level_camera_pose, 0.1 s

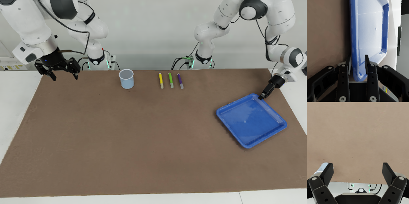R -356 544 503, 2 100 7, -100 2 -7, 88. L 674 846 638, -67 49 -56, -46 -86 -21, 31. Camera 875, 1 81 58, 100 -2 0
R411636376502600507400502493088 L668712409433549444454414479031

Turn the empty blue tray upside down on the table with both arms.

L667712407434549443455413477000
